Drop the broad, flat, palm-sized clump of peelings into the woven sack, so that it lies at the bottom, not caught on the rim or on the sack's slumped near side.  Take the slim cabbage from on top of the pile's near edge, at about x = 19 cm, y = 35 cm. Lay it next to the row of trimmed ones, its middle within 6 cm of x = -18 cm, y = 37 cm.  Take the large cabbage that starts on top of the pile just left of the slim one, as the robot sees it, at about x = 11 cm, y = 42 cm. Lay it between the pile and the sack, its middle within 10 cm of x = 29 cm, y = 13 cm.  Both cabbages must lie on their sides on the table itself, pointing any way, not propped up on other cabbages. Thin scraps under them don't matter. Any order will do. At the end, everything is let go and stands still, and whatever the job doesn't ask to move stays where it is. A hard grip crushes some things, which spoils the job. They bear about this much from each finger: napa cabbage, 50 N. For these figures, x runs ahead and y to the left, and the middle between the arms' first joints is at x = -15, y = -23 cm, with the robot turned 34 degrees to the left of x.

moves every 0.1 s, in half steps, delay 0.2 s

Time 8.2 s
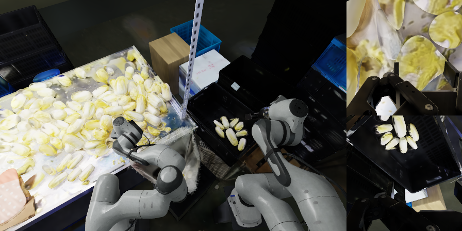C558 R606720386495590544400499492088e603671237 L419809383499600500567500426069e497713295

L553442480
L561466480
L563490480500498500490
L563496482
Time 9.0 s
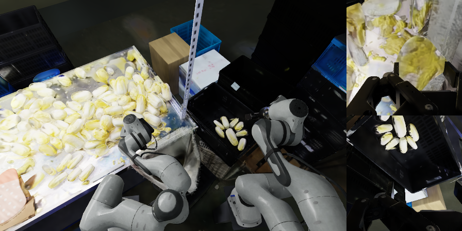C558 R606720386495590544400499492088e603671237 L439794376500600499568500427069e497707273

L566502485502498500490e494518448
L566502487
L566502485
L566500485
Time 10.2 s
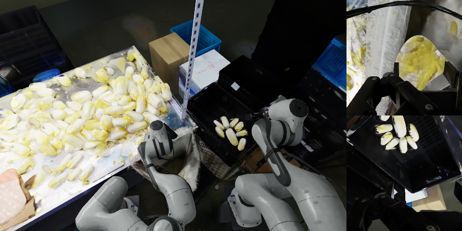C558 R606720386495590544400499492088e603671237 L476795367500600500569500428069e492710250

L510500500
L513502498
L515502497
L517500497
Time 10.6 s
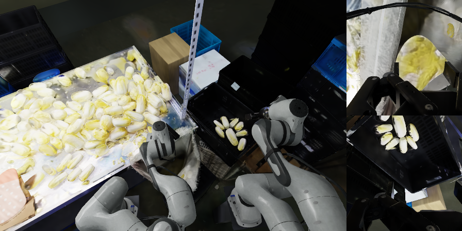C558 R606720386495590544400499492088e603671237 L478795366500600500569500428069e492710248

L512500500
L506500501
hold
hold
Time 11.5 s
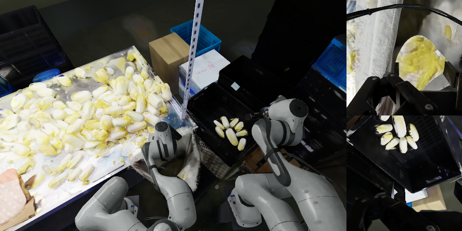C558 R606720386495590544400499492088e603671237 L481795366500600500570500428072e491711247

hold
hold
hold
hold
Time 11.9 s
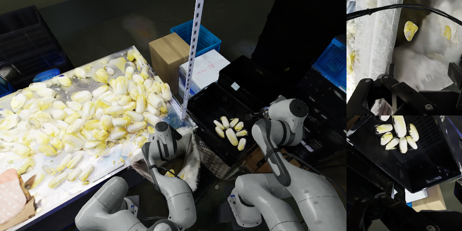C558 R606720386495590544400499492088e603671237 L481795366499600500569500428081e491711247

hold
L499498504500502500500e502500502
L497496514502506500500e506500511
L494492531502514500500e511500527
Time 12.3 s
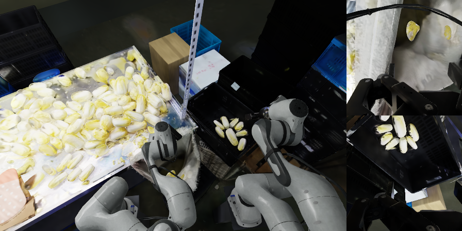C558 R606720386495590544400499492088e603671237 L481795366500600500569500428081e492711248

L491488547502520500500e518500544
L486484560500524500500e522500562
L480480569500528502500e522500572
L472476578502532502500e521500580
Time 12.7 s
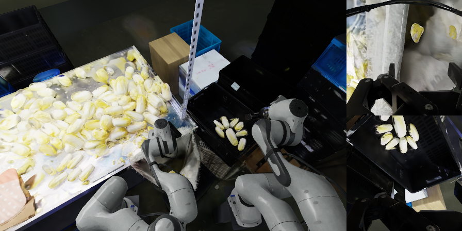C558 R606720386495590544400499492088e603671237 L480794371499600502563502422081e493711251

L465474585502536502500e518500585
L456472589501538504500e514502593
L447470593501540506500e509502600
L440470596501540506500e502502602
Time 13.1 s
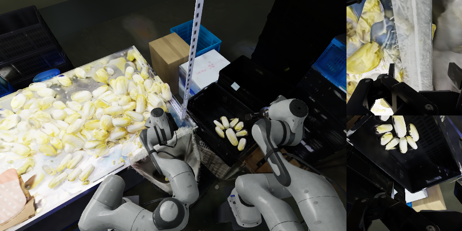C558 R606720386495590544400499492088e603671237 L473789389498600503540504408081e497712269

L431468592499540506500e496500603
L423468591498542508500e490500602
L420466584498540508500e482500598
L417468577498538508500e478502589
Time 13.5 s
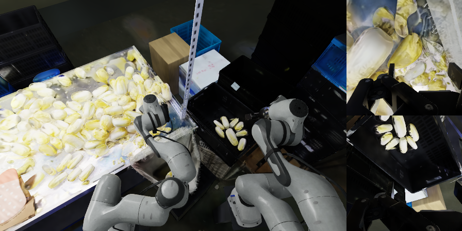C558 R606720386495590544400499492088e603671237 L460783408495600505510505401081e498712289

L415470567498536510500e475502583
L416472561496532509500e473502576
L425476550496530507500e472500568
L433476542497526505500e472500558
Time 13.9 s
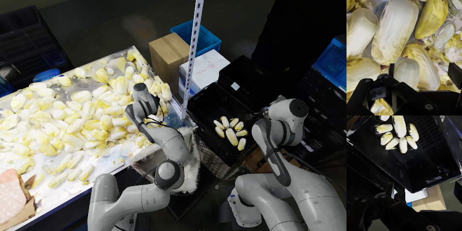C558 R606720386495590544400499492088e603671237 L442777423491599506483504402081e493712308

L445482532497520505500e477500544
L461486521497514505500e484500529
L479490512499508504500e491500516
L491492504e497500505
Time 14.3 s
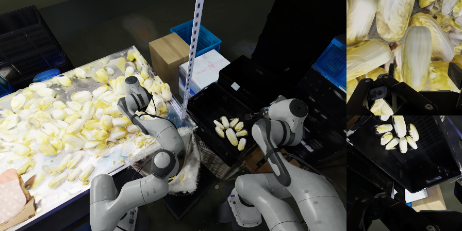C558 R606720386495590544400499492088e603671237 L429774431488599505466501406081e488713319

L500494500
hold
hold
hold
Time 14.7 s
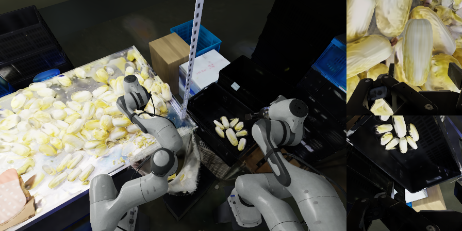C558 R606720386495590544400499492088e603671237 L427773433487599505464500407081e487713321

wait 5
L500520500
L502542498
L502558500500502500500
L500554500e500500498
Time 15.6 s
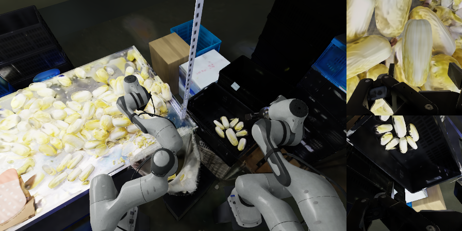C558 R606720386495590544400499492088e603671237 L427774432487599505464500407081e488713320

L500536500e498484500
L502526500
L502522500
L502524502
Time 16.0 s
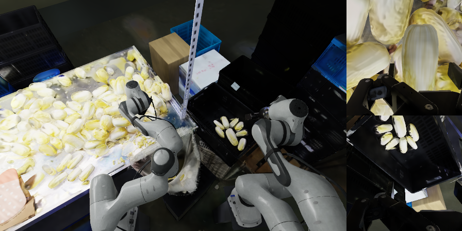C558 R606720386495590544400499492088e603671237 L427784432487599505463500407081e488715320

L499520504
L500510502e495486503
L500510502e495482503
L502512500
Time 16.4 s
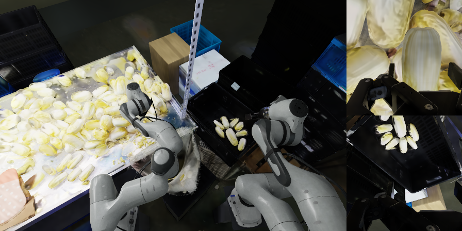C558 R606720386495590544400499492088e603671237 L428788432487599505463500407081e488715320

L500516502
L500518502
L499510504500500500460
L502502502500500500460
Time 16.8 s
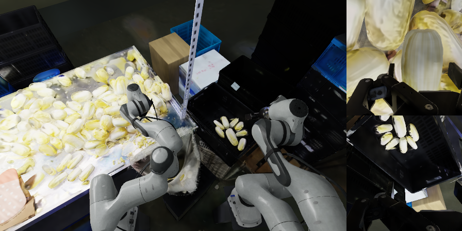C558 R606720386495590544400499492088e603671237 L428790432487599505463500407081e488713320

L502500502500500500460
L502500502500500500460e498488502
L500500502500500500460e498488502
L500500502500500500460
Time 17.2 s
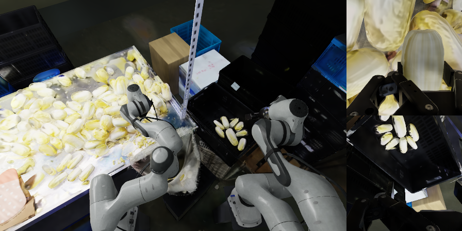C558 R606720386495590544400499492088e603671237 L428791432487599505463500407059e488714320

L500500502500500500460
hold
hold
hold
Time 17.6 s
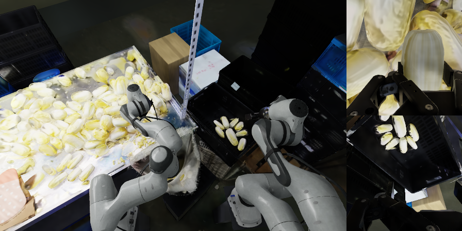C558 R606720386495590544400499492088e603671237 L428791432487599505463500407058e487712320

hold
L502474502
L502446502
L502406502500496498490
L502388498499494496490
L493408482499490496490
L485438464499484496490
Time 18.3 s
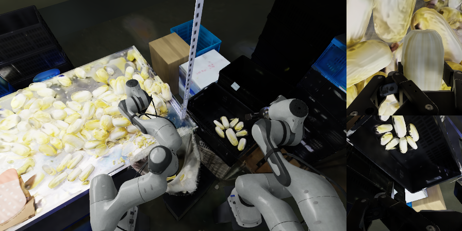C558 R606720386495590544400499492088e603671237 L428779433487599506464501407058e487708320

L472476445501486496490
L472492437501490496490
L470500435501492496490
L467500438503492496490
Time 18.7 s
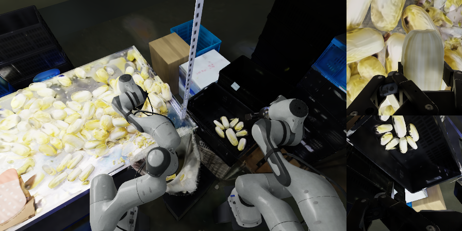C558 R606720386495590544400499492088e603671237 L424768426489599504473501404058e486702317

L467500438503490496490
L470502437503490496490
L469502439503492496490
L469502439503492496490
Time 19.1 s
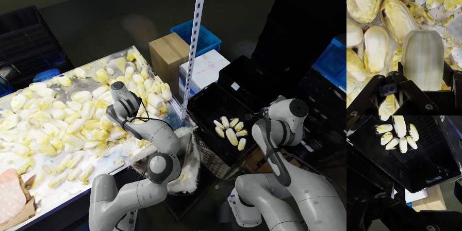C558 R606720386495590544400499492088e603671237 L416768413491600504481502402058e489701311

L467500438501490496490
L469500439501490496490
L469502439501492496490
L468502436501492496490
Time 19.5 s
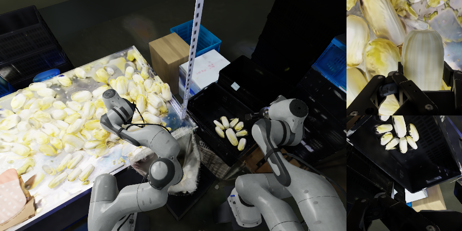C558 R606720386495590544400499492088e603671237 L410769401493600504488503401058e491700306

L470502437503490496490
L469500439502490498490
L469502439502492498490
L469502439501492496490
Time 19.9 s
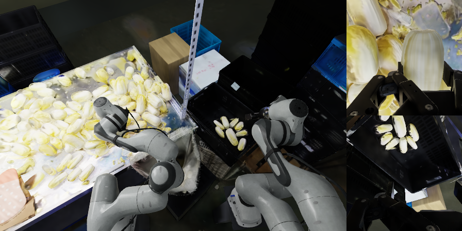C558 R606720386495590544400499492088e603671237 L403770389495600504496504400058e492699302

L467502438501490496490
L468502436501490496490
L471508439501492496490
L471512439503492496490
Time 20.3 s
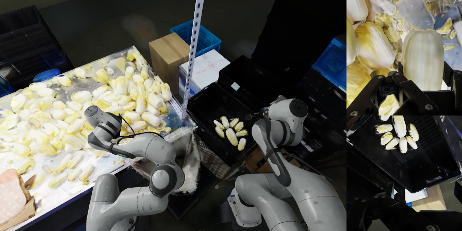C558 R606720386495590544400499492088e603671237 L396771377497600504503504400058e492699300

L471522443502490498490
L472530447502490498490
L480544457
L482554466
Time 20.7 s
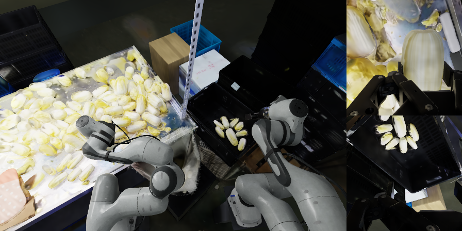C558 R606720386495590544400499492088e603671237 L389775365499600505511505401058e492699299

L486562477e501516516
L489566484e500514522
L492564490
L493558493
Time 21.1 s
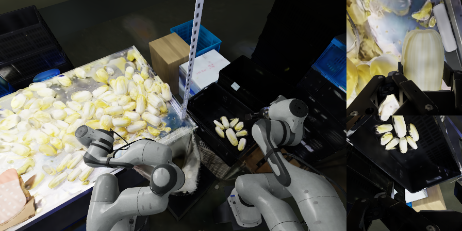C558 R606720386495590544400499492088e603671237 L386786358499600505512505401058e493701301

L497542495
L497532495
L498528498
L498526498
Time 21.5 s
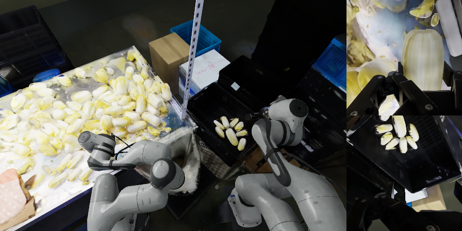C558 R606720386495590544400499492088e603671237 L385796357499600505512505401058e492703305

L498522498
L498512500
L500510500
L500510500
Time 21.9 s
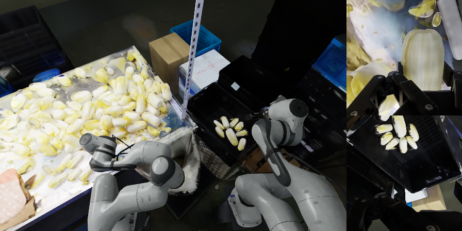C558 R606720386495590544400499492088e603671237 L385801356499600505512505401058e492704306

L500516500
L498516500
L498510500
hold
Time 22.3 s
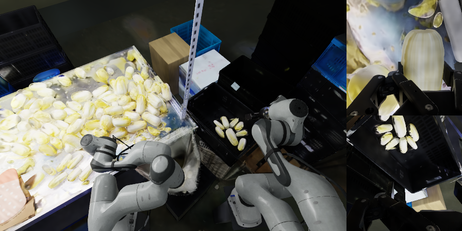C558 R606720386495590544400499492088e603671237 L385804356499600505512505401058e492704307

hold
L500500500500500498517
L500500500500500498517
L500500500500500500517
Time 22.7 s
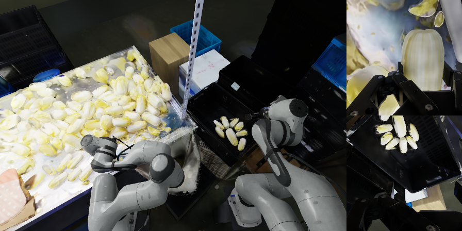C558 R606720386495590544400499492088e603671237 L384805356499600505512505401058e491705308

L500500500500500500511
hold
hold
hold
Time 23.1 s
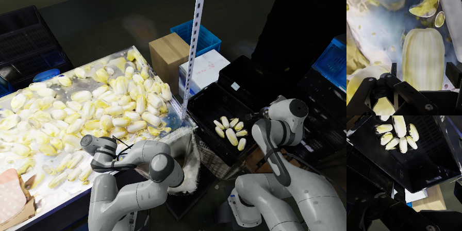C558 R606720386495590544400499492088e603671237 L384805356499600505512505401075e491704308

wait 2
L500472498
L500442498
L504404501500502498513
L507388504500504498513
L507388516498506498511
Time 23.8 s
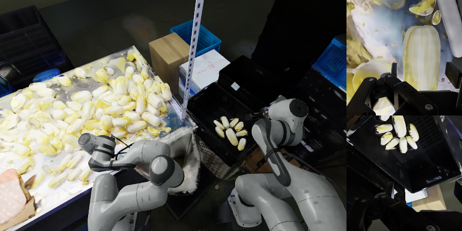C558 R606720386495590544400499492088e603671237 L384797356499600505512505401075e491702306

L507396524496508497500
L510428543496508497500
L510452553496506497500
L514480562496504497500
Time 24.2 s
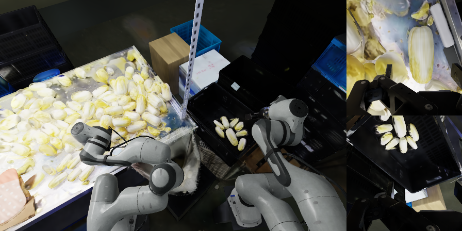C558 R606720386495590544400499492088e603671237 L386778359501600505508505400087e492699302

L515486566498504498500
L515494568498504498500
L515500568498504500500
L515502570498504500500e487504534
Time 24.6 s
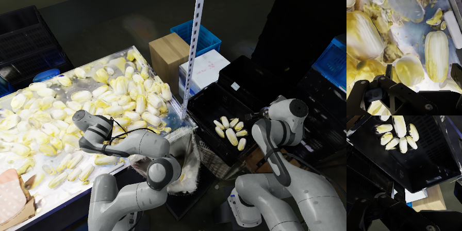C558 R606720386495590544400499492088e603671237 L389771373503600503503503400087e489696307

L516504571500504498500
L517504569500504498500
L515504568498504498500
L516502571
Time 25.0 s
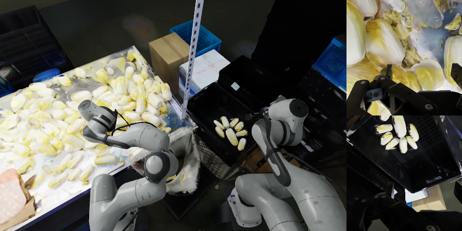C558 R606720386495590544400499492088e603671237 L392771387503600502500502400087e486696314

L514502572498504498500
L515502570498506498500
L516504571
L517502569500504498500
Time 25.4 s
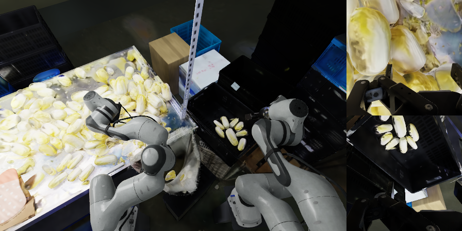C558 R606720386495590544400499492088e603671237 L395772401504600501497501400087e482696320

L515502558
L510502541498502498500
L507500534
L508500532
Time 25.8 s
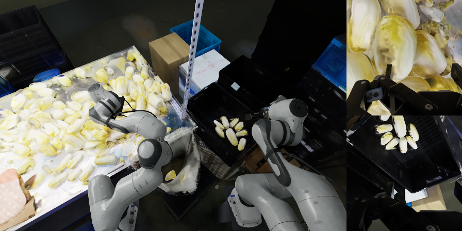C558 R606720386495590544400499492088e603671237 L398773413505600501494501400087e478697327

L507500528500502498500
L508502520
L504500513
L504500513
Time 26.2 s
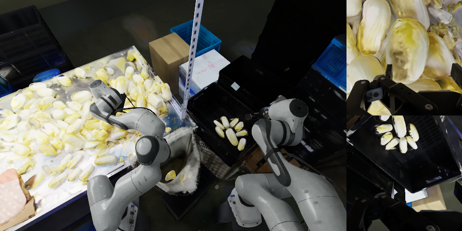C558 R606720386495590544400499492088e603671237 L400773419506600500493500400087e475697330

L505500515
L505500517500502500500
L505500517
L504500513
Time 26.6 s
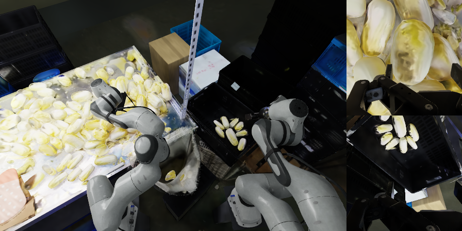C558 R606720386495590544400499492088e603671237 L400773422506600500493501400087e474697331

L503500507
hold
hold
hold
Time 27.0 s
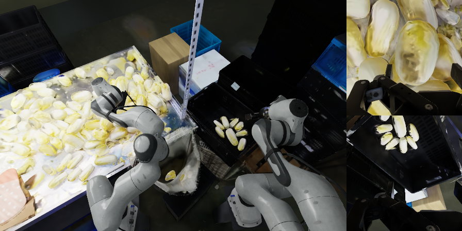C558 R606720386495590544400499492088e603671237 L401773424506600500492501400087e473697332

L500522500498506500500
L500546500498514500500
L498564502498514500500
L497558504500512500500
L500538502502508500500
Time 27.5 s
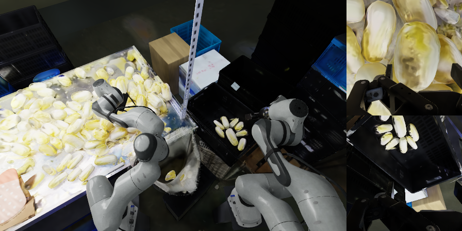C558 R606720386495590544400499492088e603671237 L401779423507600498486499401087e473699333

L500528502
L500528500
L500528500
L498522502
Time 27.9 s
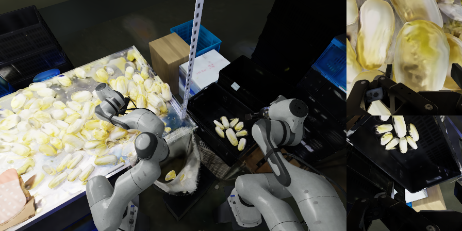C558 R606720386495590544400499492088e603671237 L401787424507600498482500402087e473702334

L498512500
L498510500
L500512500
L498516502
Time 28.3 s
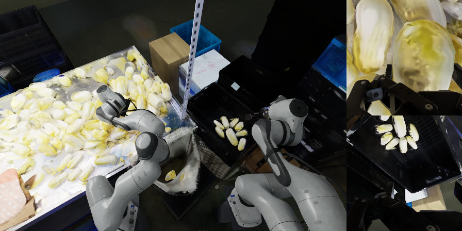C558 R606720386495590544400499492088e603671237 L401791424507600498482500402087e474704335

L498518502
L498512502
L500506500500502500460
L500500500500502500460
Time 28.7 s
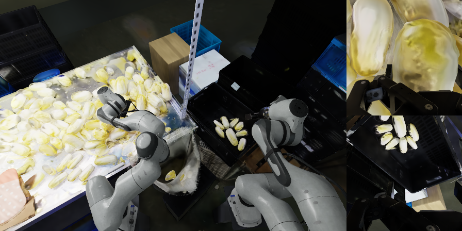C558 R606720386495590544400499492088e603671237 L401794424507600498482500402087e474705335

L500500500500500500460
L500500500500500500460
L500500502500500500460
L500500502500500500460
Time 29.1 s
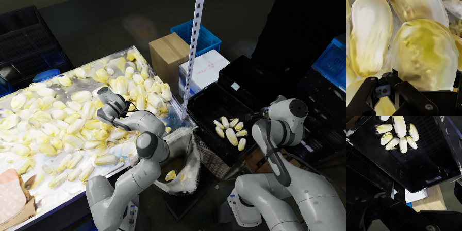C558 R606720386495590544400499492088e603671237 L401794423507600498481499402071e474705335

L500470502500500500460
L500442502
L500400500502506500490
L503384495502510500490
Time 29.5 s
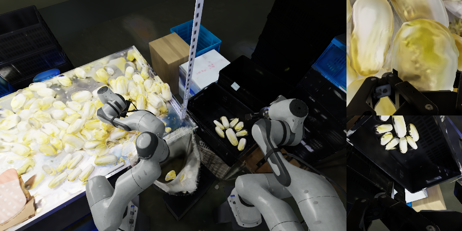C558 R606720386495590544400499492088e603671237 L401792424506600498481500402071e474704335

L523408496504516501490
L545440499506522501490
L563478502505518503490
L567492499505514503490
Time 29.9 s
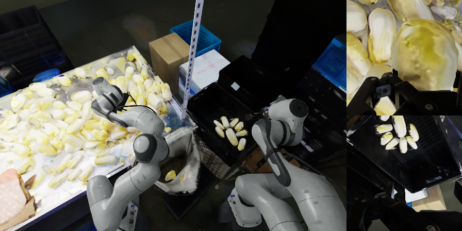C558 R606720386495590544400499492088e603671237 L404772425506600501472503404071e474696331

L567498501504512501490
L567498503506514501490
L567498503506514501490
L567498503506514501490
